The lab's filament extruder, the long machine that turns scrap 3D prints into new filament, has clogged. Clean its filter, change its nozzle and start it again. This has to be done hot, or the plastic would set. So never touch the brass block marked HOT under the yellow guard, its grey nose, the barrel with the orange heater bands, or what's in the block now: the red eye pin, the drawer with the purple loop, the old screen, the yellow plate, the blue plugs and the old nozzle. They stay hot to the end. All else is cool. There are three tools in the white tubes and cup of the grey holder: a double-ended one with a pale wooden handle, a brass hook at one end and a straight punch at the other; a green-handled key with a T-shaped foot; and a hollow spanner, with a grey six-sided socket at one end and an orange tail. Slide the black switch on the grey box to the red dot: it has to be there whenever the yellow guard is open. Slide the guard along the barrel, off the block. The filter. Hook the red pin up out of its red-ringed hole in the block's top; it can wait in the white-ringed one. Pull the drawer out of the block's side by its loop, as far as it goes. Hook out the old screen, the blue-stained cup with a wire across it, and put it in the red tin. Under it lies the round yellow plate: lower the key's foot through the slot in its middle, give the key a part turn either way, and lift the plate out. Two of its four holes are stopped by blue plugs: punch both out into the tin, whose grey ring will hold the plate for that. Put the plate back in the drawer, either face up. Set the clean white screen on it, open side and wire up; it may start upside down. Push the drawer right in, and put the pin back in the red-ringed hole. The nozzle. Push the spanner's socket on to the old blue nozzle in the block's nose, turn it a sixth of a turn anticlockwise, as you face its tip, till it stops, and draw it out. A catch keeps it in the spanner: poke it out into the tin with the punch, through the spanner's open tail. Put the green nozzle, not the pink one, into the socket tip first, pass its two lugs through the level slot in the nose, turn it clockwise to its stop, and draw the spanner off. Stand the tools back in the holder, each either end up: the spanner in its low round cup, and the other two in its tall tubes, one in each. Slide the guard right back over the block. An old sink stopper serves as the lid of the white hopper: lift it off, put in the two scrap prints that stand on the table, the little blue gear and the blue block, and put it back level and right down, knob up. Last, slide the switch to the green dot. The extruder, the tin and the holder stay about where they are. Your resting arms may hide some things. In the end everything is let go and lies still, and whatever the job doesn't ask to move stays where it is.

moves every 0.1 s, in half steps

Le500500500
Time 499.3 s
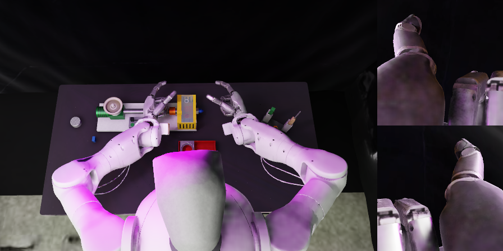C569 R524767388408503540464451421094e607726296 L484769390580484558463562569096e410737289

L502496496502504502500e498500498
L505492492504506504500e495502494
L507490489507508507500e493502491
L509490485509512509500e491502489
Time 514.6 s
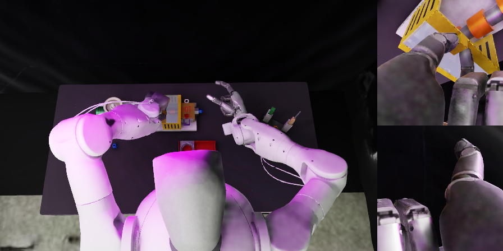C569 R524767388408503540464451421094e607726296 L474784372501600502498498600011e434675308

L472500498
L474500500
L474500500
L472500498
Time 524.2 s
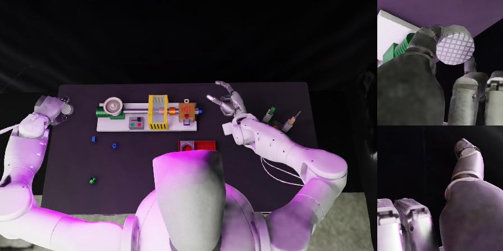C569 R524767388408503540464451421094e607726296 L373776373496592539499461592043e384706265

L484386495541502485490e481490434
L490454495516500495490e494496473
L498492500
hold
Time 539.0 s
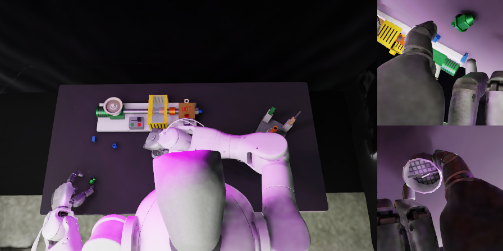C569 R469801335510599503579494439043e565728314 L398801301541577549425498566061e427741192

R499526536559476469490e449478512
R495510534550478476490e455480508
R492502527539484485490e467486505
R495498518523490492490e482492503
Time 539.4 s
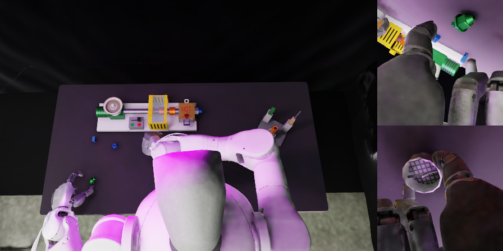C569 R468803341522590537586500450043e557725315 L398801301541577549425498566061e427741192

R498498506508496497490e494496502
hold
hold
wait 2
R500506500498498500490
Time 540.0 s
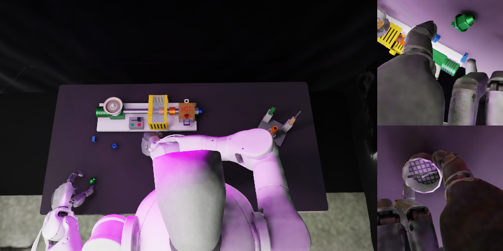C569 R468803342522589539587500451043e556724315 L398801301541577549425498566061e427741192

R498514498496498500490
R498518498
R498520498498498500490
R498514500
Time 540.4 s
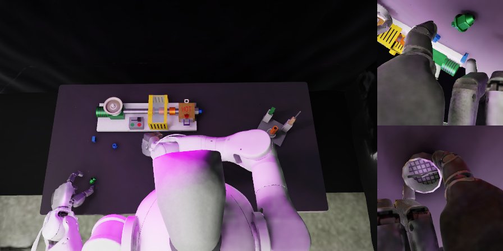C569 R468806342522590538587499452043e555725315 L398801301541577549425498566061e427741192

R498508498498500500507
R500508498
R500508498
R500506498
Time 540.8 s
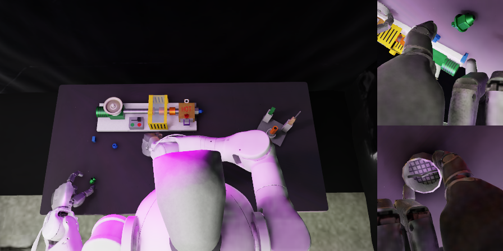C569 R468808342522590538587499451043e555726315 L398801301541577549425498566061e427741192

R500504498500500500514
hold
R500502498500500500496
R500500500500500500490
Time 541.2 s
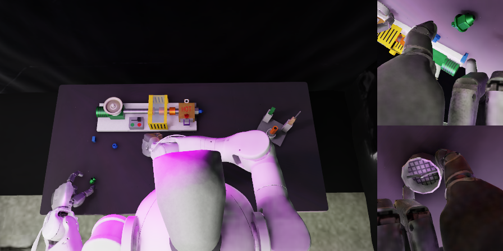C569 R468808342522590538587499451047e555726315 L398801301541577549425498566061e427741192

R500500500500500500494
hold
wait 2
R500498500500500500505
R500496500500500500505
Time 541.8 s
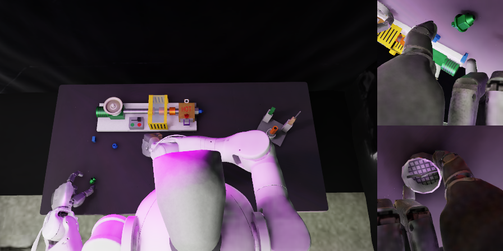C569 R468808342522590538587499451044e555726315 L398801301541577549425498566061e427741192

R500494500500500500510
R500492500500500500509
R500482502500500500506
R500474502
